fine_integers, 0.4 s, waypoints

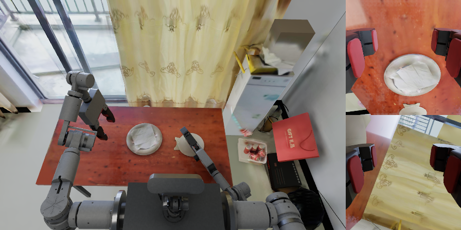R 518 -90 108, 86 48 -14, -3 32 95, 106. L 545 406 123, -2 -14 -99, 97 -24 1, 106. Camera -126 23 1295, 56 -2 -83, 0 -100 2
51776,-8994,10826,7066,17619,12855,10600,54461,40561,12304,23964,18759,-1585,10600

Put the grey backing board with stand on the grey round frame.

51938,-10438,10433,8989,17214,12806,10600,54336,40536,12063,23951,18793,-1569,10600
